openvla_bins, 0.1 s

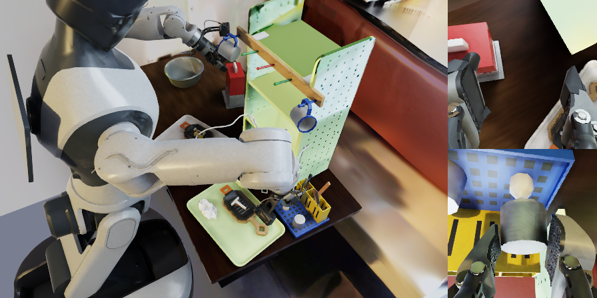R 218 169 1180, 27 44 86, -63 -60 50, 40. L 3 -333 1356, 73 50 47, 1 68 -74, 65. Camera 1077, 0 -65 -76

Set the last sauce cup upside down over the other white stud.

128 128 128 128 128 128 0 129 123 130 130 124 128 140
